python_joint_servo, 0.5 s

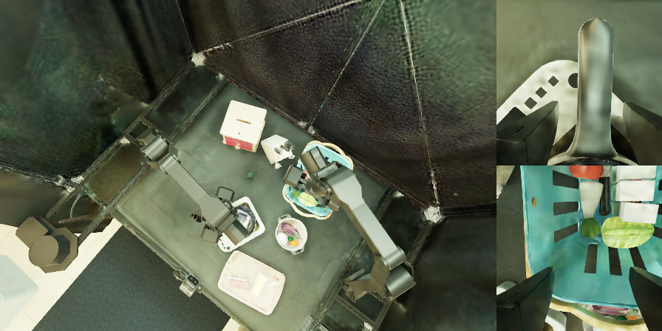R joints -13 104 100 -79 -1 57, 153 -138 175, 4 12 -99, 12 -99 -12, 51. L joints -28 129 112 -80 4 153, -84 66 65, -5 14 -99, 95 30 -1, 43. Camera -68 -57 971, 22 15 -96, 58 -82 0
right.servo_j([-0.232, 1.808, 1.748, -1.384, -0.024, 1.002])
right.gripper.move(0.051)
left.servo_j([-0.486, 2.244, 1.947, -1.404, 0.078, 2.666])
left.gripper.move(0.043)

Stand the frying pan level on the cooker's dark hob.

right.gripper.move(0.053)
left.servo_j([-0.481, 2.165, 2.079, -1.521, 0.080, 2.670])
left.gripper.move(0.042)
